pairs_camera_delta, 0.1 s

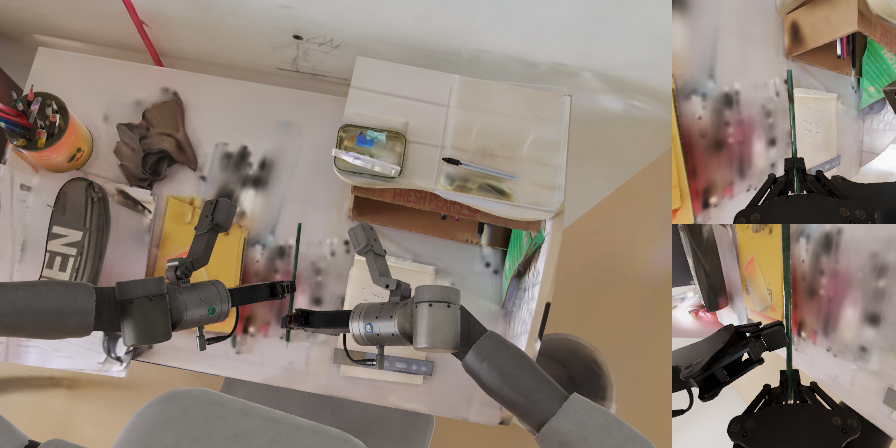R -70 146 1008, -76 11 64, 64 24 73, 3. L -70 93 1015, 63 -5 77, 77 -11 -63, 4. Camera 1105, 0 -26 -97

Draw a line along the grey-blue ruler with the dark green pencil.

R: rotation rx=+0.0 ry=+0.1 rz=+0.1 grip=-3 | L: position x=+0 y=+0 z=-2 rotation rx=+0.1 ry=+0.1 rz=+0.0 grip=+20
